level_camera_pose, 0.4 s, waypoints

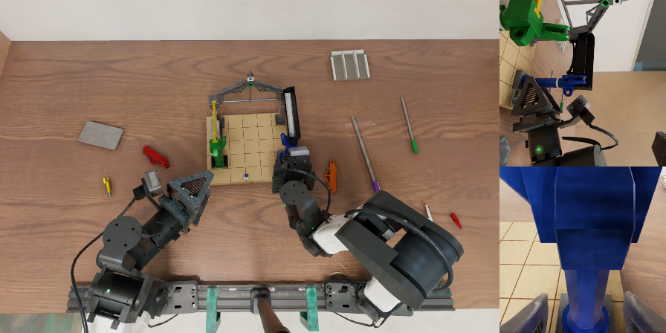R 102 720 280, -9 32 94, 100 2 9, 48. L -87 580 160, 64 18 74, 15 -98 10, 92. Camera 784, 0 94 33, 100 0 0
R526680320491532594600502509048 L478645290564518574515402510092

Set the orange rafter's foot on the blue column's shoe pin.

R526680319492532595600502508048 L478645290564518575515402510092
